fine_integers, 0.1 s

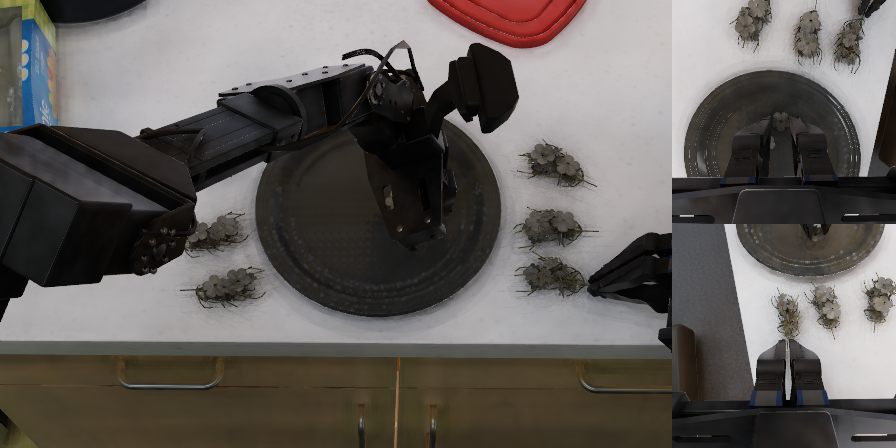R 398 -188 18, 16 73 -67, 98 -22 0, 3. L 474 -47 36, 11 -40 -91, -99 -15 -5, 18. Camera -1 -1 852, 48 5 -88, 3 -100 -4
39848,-18780,1791,-19388,-15447,-8606,286,47353,-4696,3575,21531,-18742,5182,1832

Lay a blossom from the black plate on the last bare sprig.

39847,-18780,1791,-19388,-15447,-8606,0,45768,-8583,6095,22491,-17746,5870,1156
